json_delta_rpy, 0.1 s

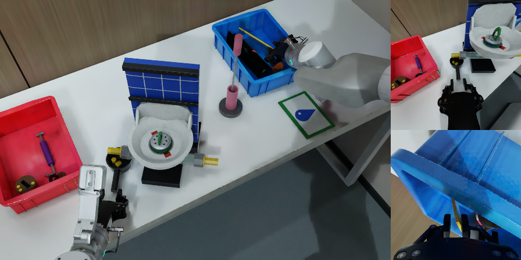R 747 -300 75, 79 -19 -59, -15 86 -48, 14. L 559 242 42, 73 -41 -54, -49 -87 -1, 31. Camera 151 252 830, 50 -26 -83, -46 -89 0

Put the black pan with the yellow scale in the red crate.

{"right": {"grip": 0.21}, "left": {"grip": 0.45}}
